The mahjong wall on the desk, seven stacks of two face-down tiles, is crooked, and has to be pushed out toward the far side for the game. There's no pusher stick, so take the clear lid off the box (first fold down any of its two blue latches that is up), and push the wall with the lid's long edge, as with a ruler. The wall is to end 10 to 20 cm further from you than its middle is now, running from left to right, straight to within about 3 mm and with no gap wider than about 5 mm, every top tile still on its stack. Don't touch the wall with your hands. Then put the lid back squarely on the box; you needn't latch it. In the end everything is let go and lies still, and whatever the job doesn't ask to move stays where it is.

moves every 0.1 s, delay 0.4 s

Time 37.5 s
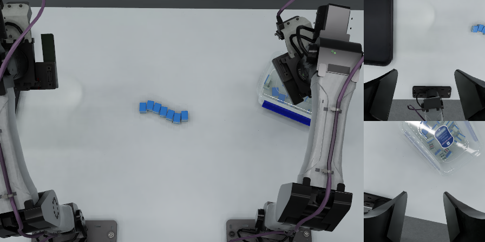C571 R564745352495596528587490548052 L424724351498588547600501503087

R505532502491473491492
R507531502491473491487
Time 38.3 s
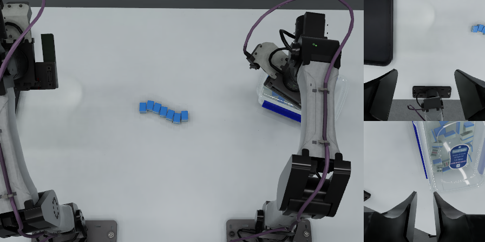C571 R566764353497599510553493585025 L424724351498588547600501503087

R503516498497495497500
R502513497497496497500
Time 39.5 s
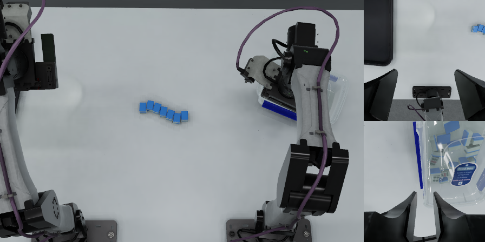C571 R567773354500600509544492589025 L424724351498588547600501503087

R501504495496499499500
R501504494496499499500
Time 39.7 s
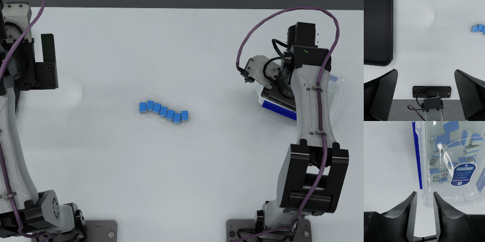C571 R567774354500600509544492589025 L424724351498588547600501503087

R501504495496499499500
R501503495497499499500
R501503495497499499500
R501503494497499499500
R501503494496499499500
R501503494496499499500
R501503494496499499500
R501503494496499499500
R501503494496499499500
R501503495497499499500
R501502495
R500501496
R500501495
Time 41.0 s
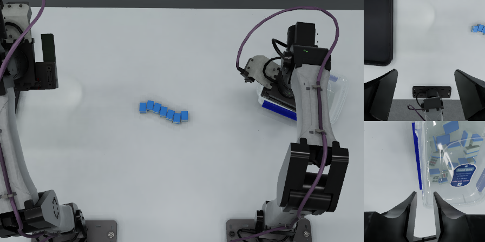C571 R567774354500600509544492590025 L424724351498588547600501503087

R500501495
R500501495
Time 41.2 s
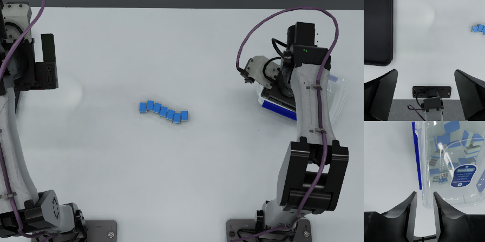C571 R567774354500600508543492590025 L424724351498588547600501503087

R500501495
R500501495
R499501496
R499500497
R499500497
R499500497
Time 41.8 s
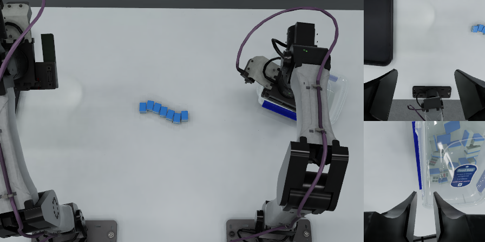C571 R567774354501600508543493590025 L424724351498588547600501503087

R500502497498500500500
R501505496496499500500
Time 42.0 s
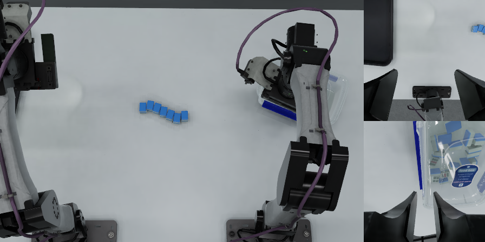C571 R567775354501600508543493590025 L424724351498588547600501503087

R501505496497499500500
R502507495496499500500
R503508495495500500500
R502506496496500500500
R501506497496500501500
R501505497497500501500
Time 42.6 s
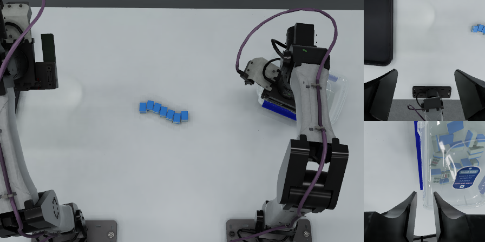C571 R567776353501600506542494591025 L424724351498588547600501503087

R501506496496500501500
R501507496496500501500
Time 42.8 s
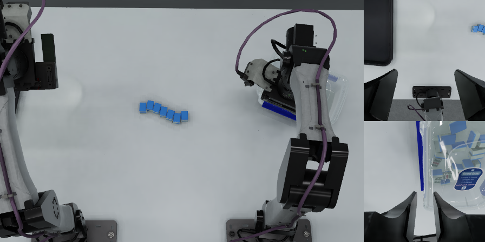C571 R567777353501600504542496591025 L424724351498588547600501503087

R501507496496500501500
R500507496496501501500
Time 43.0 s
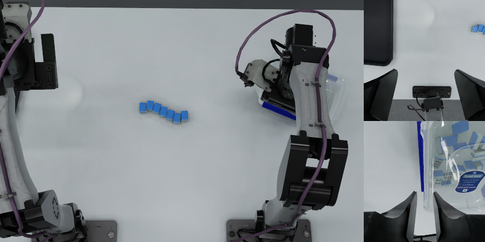C571 R567777353501600503541497591025 L424724351498588547600501503087

R501507496496501501500
R501507496496501501500
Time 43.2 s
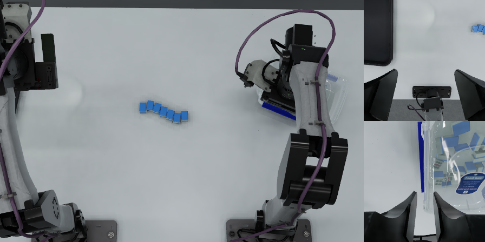C571 R567778353501600502541498591025 L424724351498588547600501503087

R501507496496501501500
R500500500500500500500
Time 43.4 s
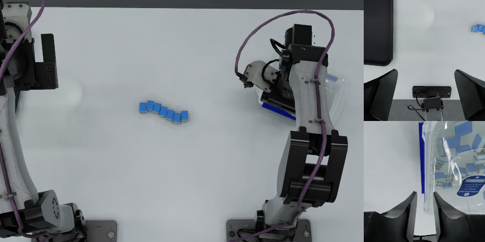C571 R567779353501600501541499591025 L424724351498588547600501503087

hold
hold
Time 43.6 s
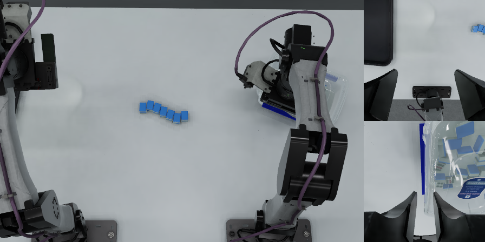C571 R567780353500600500541500591025 L424724351498588547600501503087

hold
R501500500500500500475
R501500500500500500475
R499500499500500500488
R499500499500500501494
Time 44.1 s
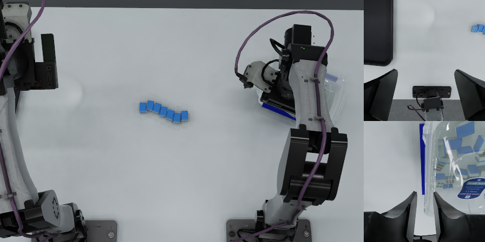C571 R567780353501600500541500591025 L424724351498588547600501503087

R499500499500500501494
R500500499500501501494
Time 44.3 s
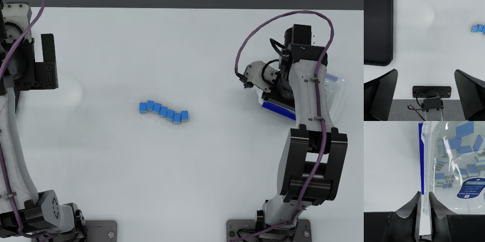C571 R568780353501600500540499592006 L424724351498588547600501503087

hold
hold
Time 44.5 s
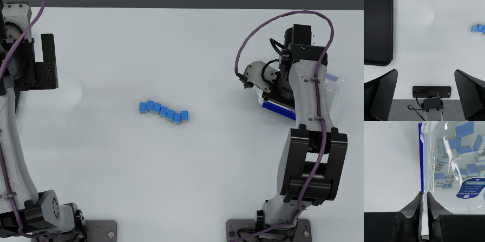C571 R568780353501600500540499592006 L424724351498588547600501503087

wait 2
R499494500502500500494
R499487500505500500494
R492472496505499500494
R484456492506498500494
R472460485504496500494
R463469481503496500494
R458481477501496500494
R472490479
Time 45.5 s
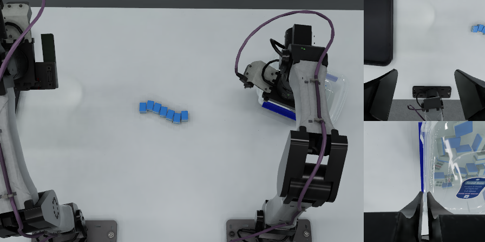C571 R567777352501600502540498592006 L424724351498588547600501503087

R473494476499500500494
R471495476499500500494
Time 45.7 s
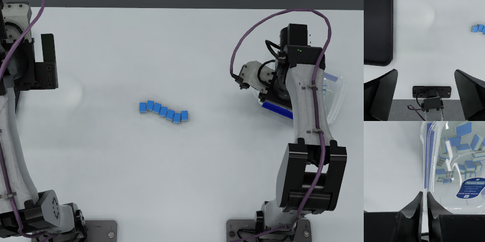C571 R561771351501600505535495594006 L424724351498588547600501503087

R464494473500499500494
R472492480
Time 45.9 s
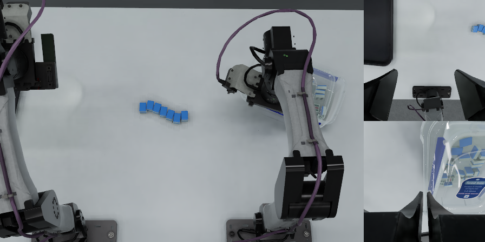C571 R554770348501600505530495595006 L424724351498588547600501503087

R474493479501501499494
R472494478500501499494
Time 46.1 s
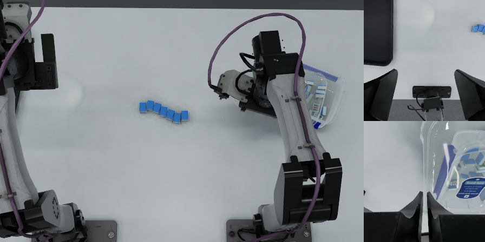C571 R551771345500600503530497595006 L424724351498588547600501503087

R466495474500499499494
R474494479
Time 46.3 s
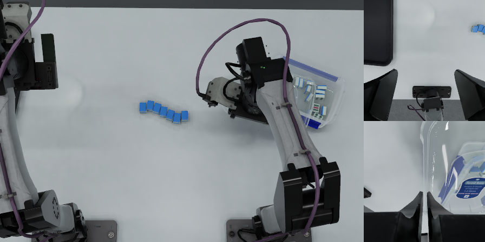C571 R544771342500600503524497597006 L424724351498588547600501503087

R477494479500501500494
R475494478500501500494
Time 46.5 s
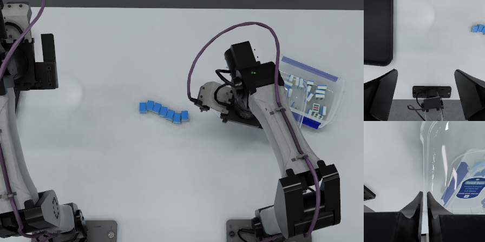C571 R540771340500600503524497597006 L424724351498588547600501503087

R467494474500500499494
R475494478
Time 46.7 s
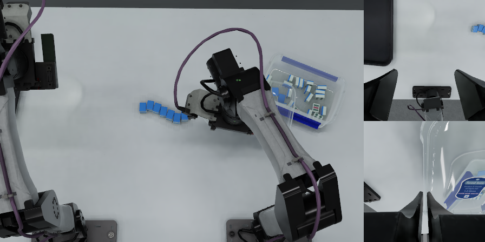C571 R533771337500600503519497598006 L424724351498588547600501503087

R477495479500501499494
R475495480500502499494
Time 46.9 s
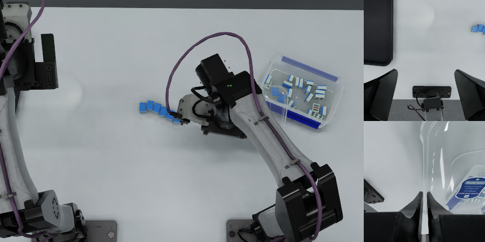C571 R530771335500600502519498598006 L424724351498588547600501503087

R468495477500500499494
R475495482
